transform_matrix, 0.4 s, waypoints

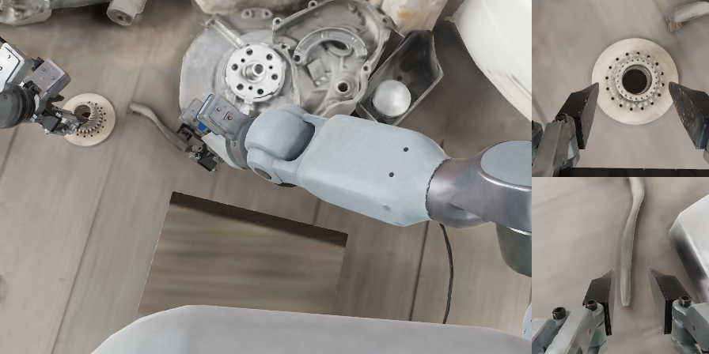R 471 172 49, 25 50 -83, 89 -45 0, 28. L 508 376 62, 34 -25 -91, -60 -80 0, 58. Camera 90 20 1186, 28 2 -96, 8 -100 0
right matrix: 0.375 0.892 0.252 0.471 0.737 -0.452 0.503 0.172 0.563 -0.003 -0.827 0.049; gripper: 0.028
left matrix: 0.722 -0.602 0.340 0.508 -0.547 -0.798 -0.252 0.376 0.423 -0.004 -0.906 0.062; gripper: 0.058

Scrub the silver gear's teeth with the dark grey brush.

right matrix: 0.369 0.895 0.249 0.468 0.732 -0.446 0.515 0.155 0.572 -0.008 -0.820 0.115
left matrix: 0.719 -0.606 0.340 0.487 -0.547 -0.795 -0.261 0.373 0.429 0.001 -0.903 0.127
